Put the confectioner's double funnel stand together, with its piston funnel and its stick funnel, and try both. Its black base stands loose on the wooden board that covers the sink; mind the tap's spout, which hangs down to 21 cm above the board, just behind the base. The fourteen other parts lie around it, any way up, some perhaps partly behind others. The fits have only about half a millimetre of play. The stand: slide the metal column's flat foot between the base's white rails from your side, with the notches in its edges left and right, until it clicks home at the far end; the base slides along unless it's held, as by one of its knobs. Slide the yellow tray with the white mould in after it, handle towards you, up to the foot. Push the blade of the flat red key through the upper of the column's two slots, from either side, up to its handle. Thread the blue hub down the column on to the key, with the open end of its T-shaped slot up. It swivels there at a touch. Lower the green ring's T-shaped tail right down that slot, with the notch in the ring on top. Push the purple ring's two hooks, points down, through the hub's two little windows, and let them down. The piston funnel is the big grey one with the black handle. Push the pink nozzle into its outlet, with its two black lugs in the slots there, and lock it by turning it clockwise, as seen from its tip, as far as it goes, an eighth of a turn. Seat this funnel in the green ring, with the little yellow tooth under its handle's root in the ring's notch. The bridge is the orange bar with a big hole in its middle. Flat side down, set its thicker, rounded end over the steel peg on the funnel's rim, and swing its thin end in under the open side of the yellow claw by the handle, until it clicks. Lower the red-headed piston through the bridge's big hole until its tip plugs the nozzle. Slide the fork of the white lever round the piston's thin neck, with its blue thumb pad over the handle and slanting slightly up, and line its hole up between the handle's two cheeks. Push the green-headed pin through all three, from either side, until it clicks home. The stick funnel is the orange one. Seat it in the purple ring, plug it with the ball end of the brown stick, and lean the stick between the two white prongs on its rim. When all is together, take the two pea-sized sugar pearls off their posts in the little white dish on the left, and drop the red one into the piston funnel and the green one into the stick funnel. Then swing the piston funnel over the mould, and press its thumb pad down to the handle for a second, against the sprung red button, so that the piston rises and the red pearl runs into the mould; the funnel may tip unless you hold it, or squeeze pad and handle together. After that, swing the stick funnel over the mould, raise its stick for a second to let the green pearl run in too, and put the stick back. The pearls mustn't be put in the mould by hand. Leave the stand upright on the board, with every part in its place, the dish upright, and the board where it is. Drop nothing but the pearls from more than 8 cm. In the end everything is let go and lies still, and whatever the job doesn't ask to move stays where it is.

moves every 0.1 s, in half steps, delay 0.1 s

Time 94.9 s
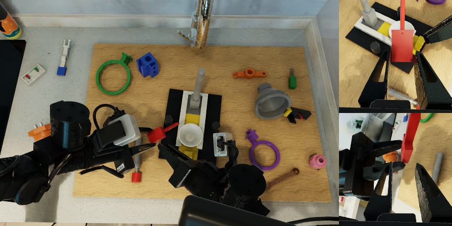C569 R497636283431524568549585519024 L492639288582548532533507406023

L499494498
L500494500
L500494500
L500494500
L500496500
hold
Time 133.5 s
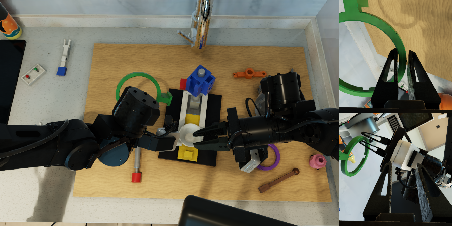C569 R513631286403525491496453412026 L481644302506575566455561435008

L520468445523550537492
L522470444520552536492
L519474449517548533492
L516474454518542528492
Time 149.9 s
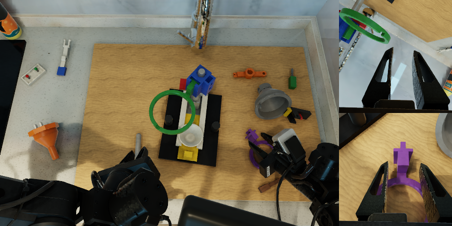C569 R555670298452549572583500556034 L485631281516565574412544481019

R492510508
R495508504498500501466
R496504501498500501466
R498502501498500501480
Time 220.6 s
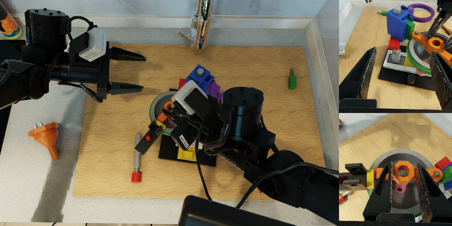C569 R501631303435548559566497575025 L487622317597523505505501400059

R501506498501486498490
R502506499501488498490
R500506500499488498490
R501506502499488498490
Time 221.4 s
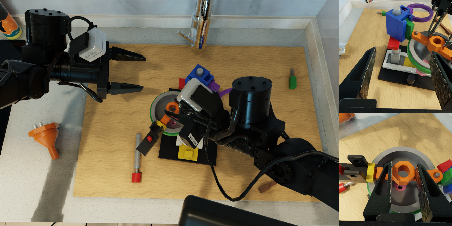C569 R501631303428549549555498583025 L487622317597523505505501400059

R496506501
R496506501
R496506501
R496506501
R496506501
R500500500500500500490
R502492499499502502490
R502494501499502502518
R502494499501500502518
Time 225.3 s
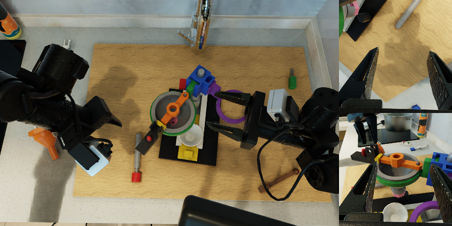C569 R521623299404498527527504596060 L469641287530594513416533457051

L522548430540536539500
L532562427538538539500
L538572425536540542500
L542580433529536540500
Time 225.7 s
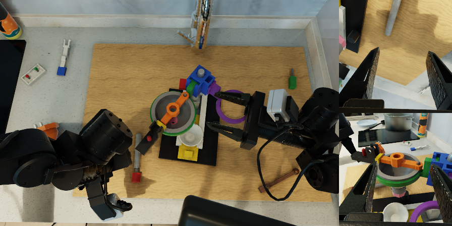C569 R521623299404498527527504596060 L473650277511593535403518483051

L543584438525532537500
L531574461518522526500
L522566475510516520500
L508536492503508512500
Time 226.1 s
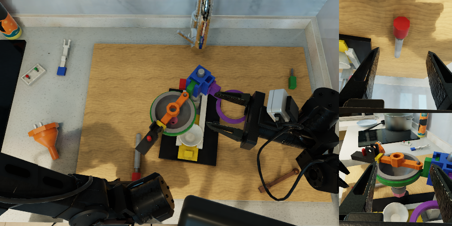C569 R521624299404498527527504596060 L480662270501588547400501499051

L503516495499504504500
L499504498
hold
hold
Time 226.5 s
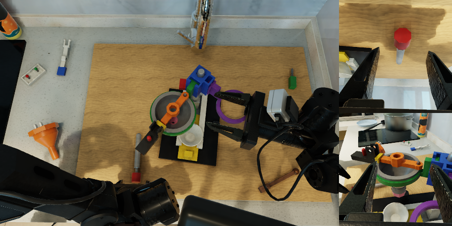C569 R521624299404498527527504596060 L480664269500588547400499501051

L497514503
L496524507498498501500
L494526508
L496524507
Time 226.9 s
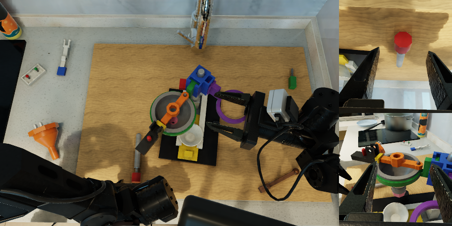C569 R521624299404498527527504596060 L480667270500588547400500500051

L498520507
L496518507
L497514505
L497514503
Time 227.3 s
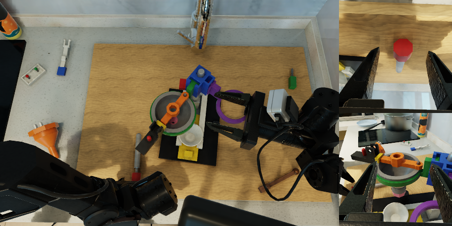C569 R521624299404498527527504596060 L480670271500588547400500500051

L497514505
L497514505
L499508502498500501460
L498504501498500501460
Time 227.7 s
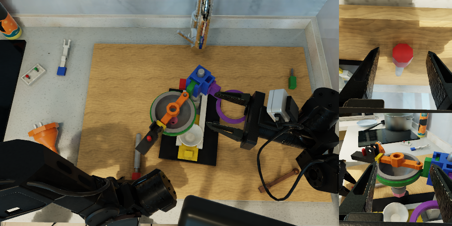C569 R521624299404498527527504596060 L480672272500589546400500500037

L498502501500500500472
L498502501500500500488
L498502501500500500488
L498502501500500500488
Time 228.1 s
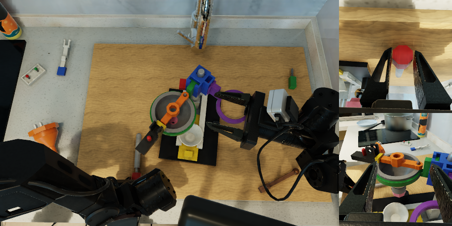C569 R521624299404498527527504596060 L480672272500589546400500501022

hold
hold
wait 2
L500478500
L502458501500498500490
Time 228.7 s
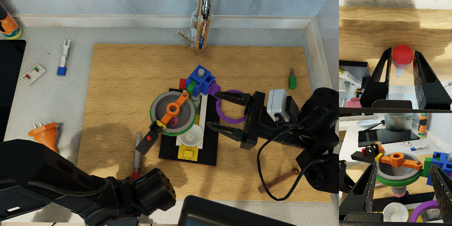C569 R521624299404498527527504596060 L479672272499589545400498501022

L508422498499488488490
L515396496499480473490
L519378495495468460490
L520372497491456451490
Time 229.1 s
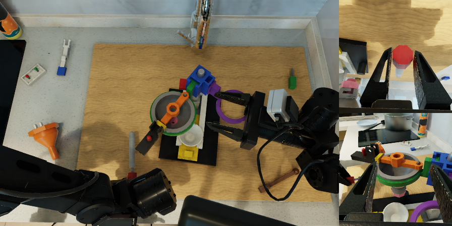C569 R521624299404498527527504596060 L480657270502591542402510485022

L521376502490454449490
L520382505488456447490
L521390509486456448490
L520392513486454448490
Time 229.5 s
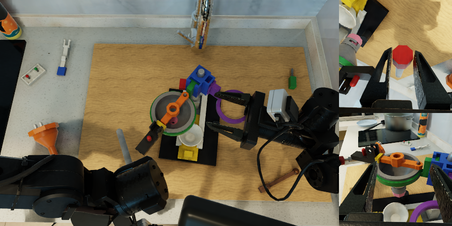C569 R521624299404498527527504596060 L483637270520591536421536451021

L522400519486454448490
L521404523484456448490
L522408529482456449490
L524410533479456448490
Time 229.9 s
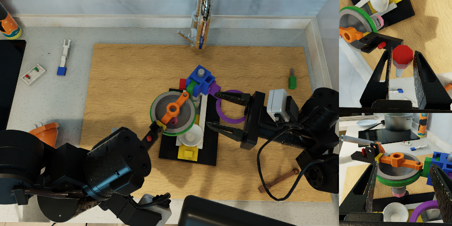C569 R521624299404498527527504596060 L488620273539586533457549424021

L525414539479458448490
L525418545479460446490
L527424553477462446490
L528430557476462449490
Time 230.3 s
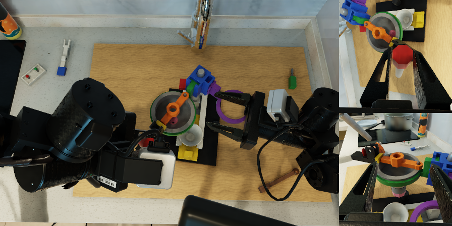C569 R521624299404498527527504596060 L494605282560573532502539408021

L531438566473464447490
L532444572471468448490
L530462579473472454490
L532474578476476457490
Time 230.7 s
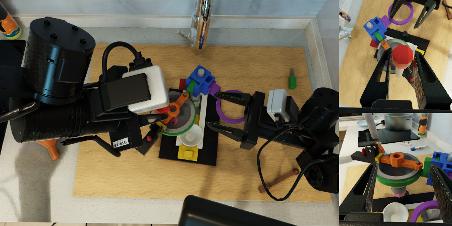C569 R521624299404498527527504596060 L501595295577555532531511405021

L523502560484482471490
L516520543489490482490
L507520519495496491490
L500510508
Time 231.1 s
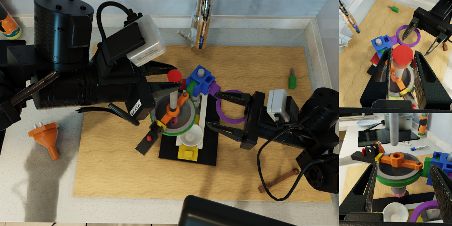C569 R521624299404498527527504596060 L504598302581548533538501407021

L498504499
L498498499504500499490
L498494499
L500492500
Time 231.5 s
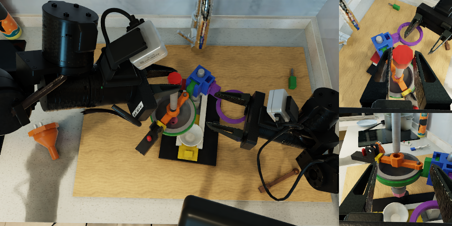C569 R521624299404498527527504596060 L503600302581549533537501407021

L500490500
L500490500
L498488501
L498488501
L500492500
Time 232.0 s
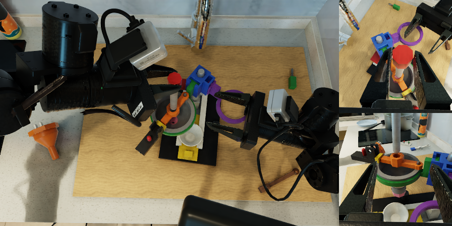C569 R521624299404498527527504596060 L503600302581548533537501407021

L500494500
L500496500
hold
hold
hold
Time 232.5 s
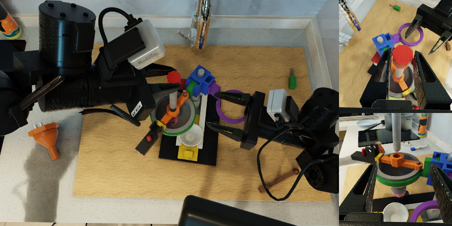C569 R521624299404498527527504596060 L503599302581548534538502407021

hold
L499496498501500498490
L498492494503498497490
L495492491503498497490
L495492489503500497490
L496502495
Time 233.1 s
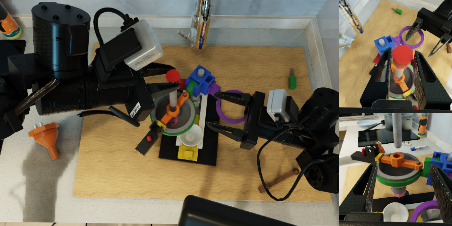C569 R521624299404498527527504596060 L502597301582545537539504408021

L501512498499502502490
L502518499
L504518499
L504518499
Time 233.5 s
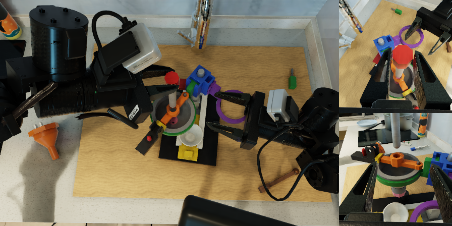C569 R521624299404498527527504596060 L502598301582545536539504408021

L504522499
L502524499
L502522499
L502518499
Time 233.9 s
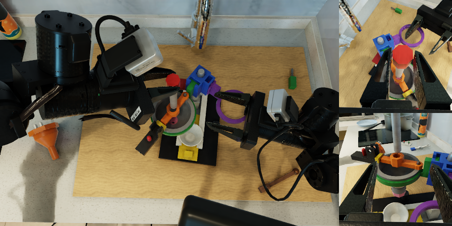C569 R521624299404498527527504596060 L503601301582545536539504408021

L502518499
L500520500
L500524500
L501520498
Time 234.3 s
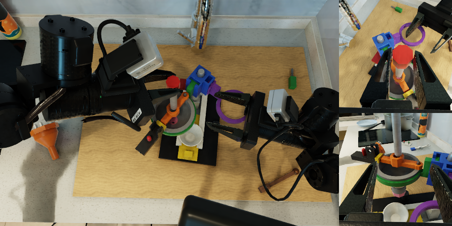C569 R521624299404498527527504596060 L503602301582545536538504408021

L501522498
L502524499
L500528500
L500500500500500500490
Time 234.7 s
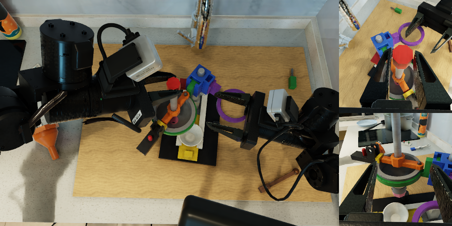C569 R521624299404498527527504596060 L503604301582544536538504408022

L500500500
hold
hold
hold
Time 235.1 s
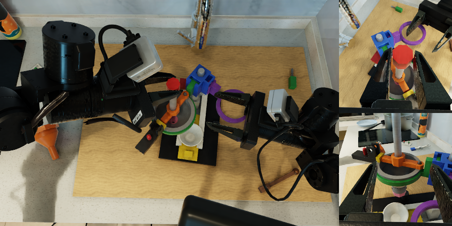C569 R521624299404498527527504596060 L503604302582544536538504408022

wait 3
L500508500
L500512500
L501516502
L501516502
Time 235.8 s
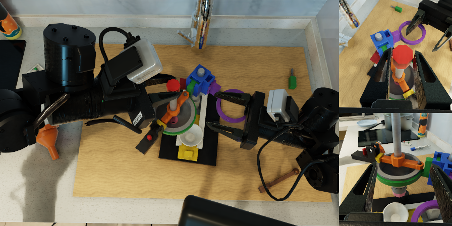C569 R521624299404498527527504596060 L503606301582544536538504408022

L501518502
L501516502
L501518502
L501520502
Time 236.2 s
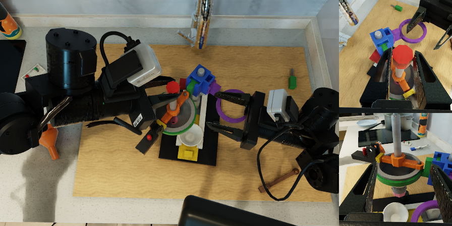C569 R521624299404498527527504596060 L503607301583543536538504408022

L502518501499500502490
L502518501
L501518502
L501518502
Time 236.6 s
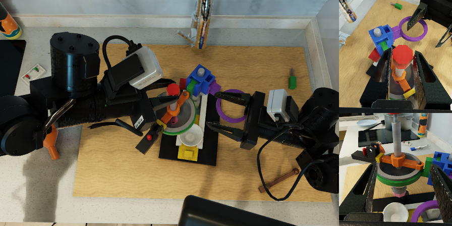C569 R521624299404498527527504596060 L503610302582544536538504408022

L501518502
L502520501
L501518502
L501518502
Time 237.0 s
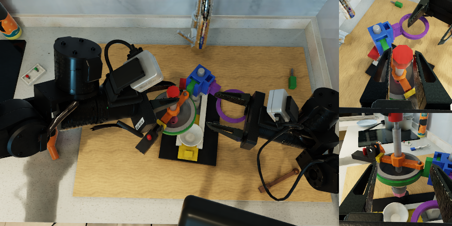C569 R521624299404498527527504596060 L503613302582544536538504408022

L501518502
L502518501499500502490
L502518501
L501520502
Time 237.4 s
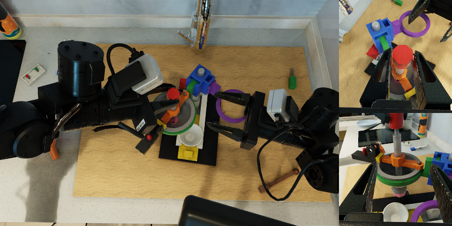C569 R521624299404498527527504596060 L503615302582544536538504408022

L501518502
L501518502
L501518502
L501518502
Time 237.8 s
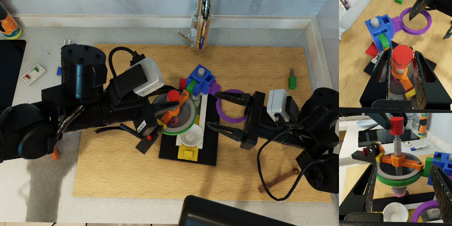C569 R521624299404498527527504596060 L503618302582544536538504408022

L501518502496500501490
L501520502
L501518502
L502520501
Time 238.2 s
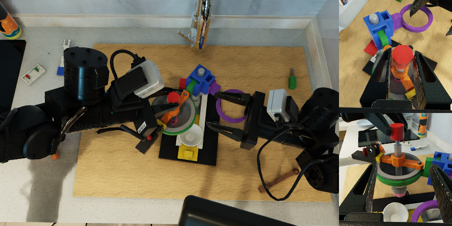C569 R521624299404498527527504596060 L503620302582545535538503407022

L502520501
L501518502
L501518502
L501518502
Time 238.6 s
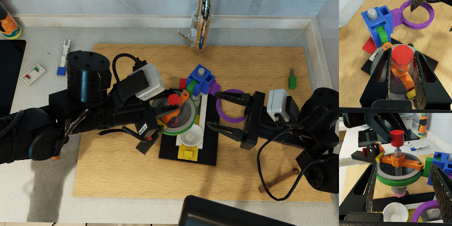C569 R521624299404498527527504596060 L503622302582545535538503407022

L501518502
L501518502
L501520502
L501518502
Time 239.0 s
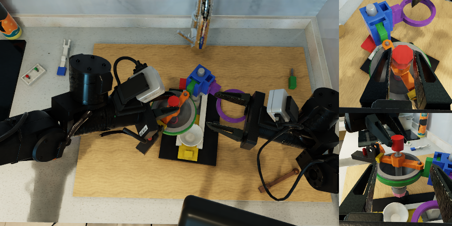C569 R521624299404498527527504596060 L504625302583544535538503407022

L501514502
L501514502
L501514502
L501514502
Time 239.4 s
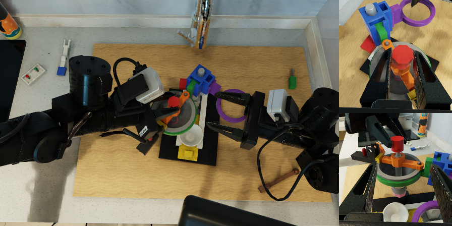C569 R521624299404498527527504596060 L504624302583544535538503407022

L500500500500500500490
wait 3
L500502500500500500518
L500502500500500500518
L500502500500500500513
hold
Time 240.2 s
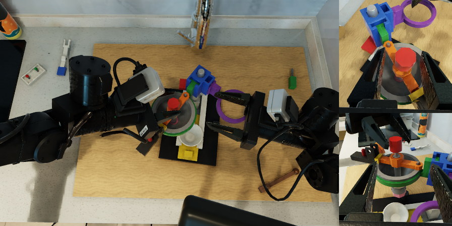C569 R521624299404498527527504596060 L504625303583543535538503407038

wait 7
R522502521495514497500 L483492492
R546502539492526494500 L469484486
R573508555489538491496 L445472482500498500500
R587514561484546488500 L429464482500494500500
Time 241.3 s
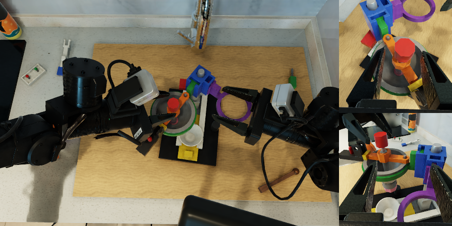C569 R531625308411505546546508588058 L497623300582545535538502408038

R595526559482552486494 L406486505493480506500
R595534553482552486500 L393508527488468508500
R593544545480552487495 L389532543482462511500
R592550541480552487500 L395546547481460514500
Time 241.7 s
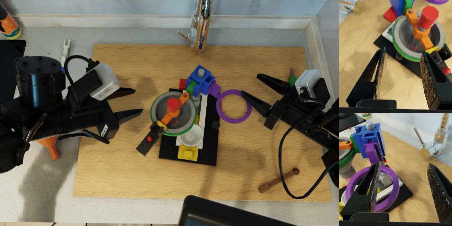C569 R548631318432519571574512567052 L479625304573552544553497416038

R590560533480552487500 L398550553481460514505
R589566530480554487500 L401552556481460514505
R585574524480554487495 L402558558481460514500
R582576521480552489495 L405558561481460514500
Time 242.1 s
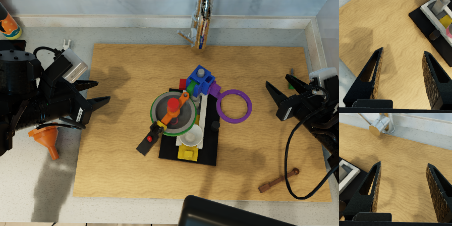C569 R566643325467535588594510531049 L460635315554564555575493434042

R579582516480550489494 L404564559479460514500
R576584512482548488500 L407566561479460514500
R561580512485540490500 L409568562478460512500
R551574513487534491500 L413570561480462512500
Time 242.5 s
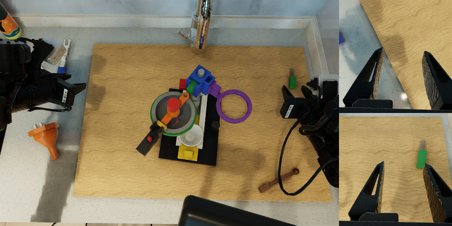C569 R583661328504548588600503494043 L439648328529576558592494462042

R534556518492522494500 L415574561480464512506
R520540521495512497500 L417578562478464512506
R511518516498506501500 L427578559480468510500
R506504507 L439576556484474509500
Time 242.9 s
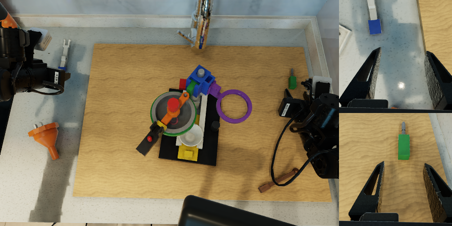C569 R586669331512551585599501486043 L425659338511584553599498483047

L462566542489482505500
R502496501 L480556532492490502500
R501496502 L492534517496496501500
R501496502 L498514507
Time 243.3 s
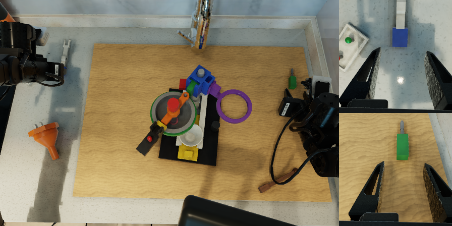C569 R587669331512551585599501485043 L419670345504587549600500492047

hold
L502498501
L502498501
L502498501
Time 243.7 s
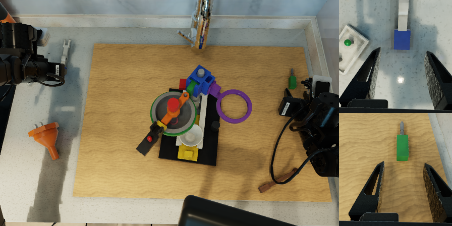C569 R587669331512551585599501485043 L419670345504587549600500492047

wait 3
R501506512 L505512509499500498500
R502510522501498502500 L506522515
R502512522 L509528516499502496500
R503514512 L506524509
R501510512 L504520507
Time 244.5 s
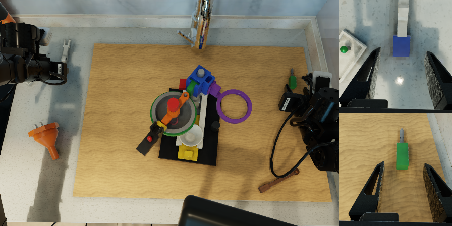C569 R587670334512551585599502485043 L420673347505587549600499492047

R499510513 L503516510
R502512514 L503516510
R501512510 L502514508
R503512510 L503510503
